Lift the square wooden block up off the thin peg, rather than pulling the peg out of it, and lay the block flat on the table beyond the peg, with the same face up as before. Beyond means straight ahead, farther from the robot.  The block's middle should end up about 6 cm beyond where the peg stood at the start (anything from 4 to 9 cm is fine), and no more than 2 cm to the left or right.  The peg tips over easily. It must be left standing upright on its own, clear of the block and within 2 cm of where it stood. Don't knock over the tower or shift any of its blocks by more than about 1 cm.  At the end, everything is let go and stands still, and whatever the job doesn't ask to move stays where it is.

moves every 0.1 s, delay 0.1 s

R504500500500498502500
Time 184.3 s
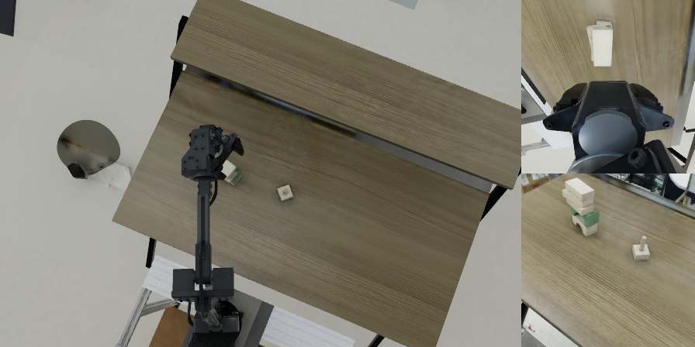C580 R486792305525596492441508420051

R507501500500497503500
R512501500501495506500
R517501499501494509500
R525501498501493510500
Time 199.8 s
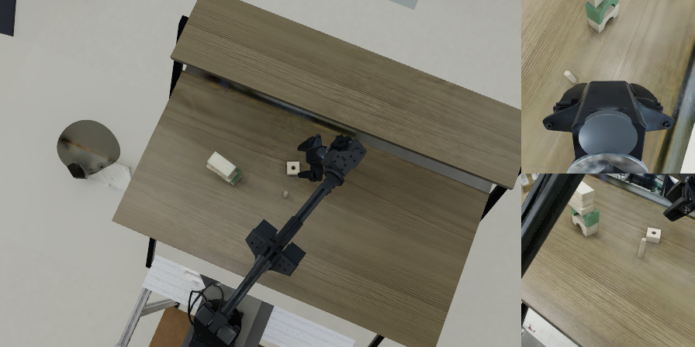C580 R524814310444583502499501400050

hold
hold
hold
hold
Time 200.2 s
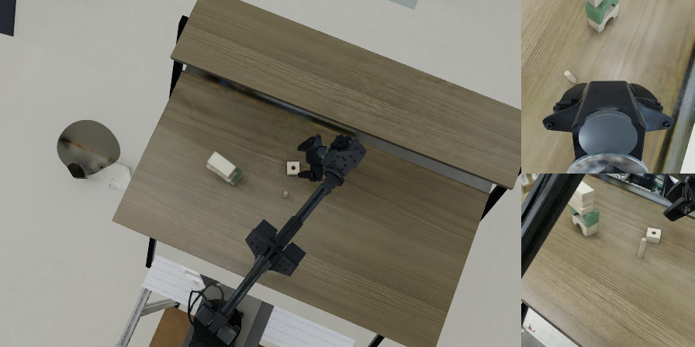C580 R524814310444583502499501400050

done
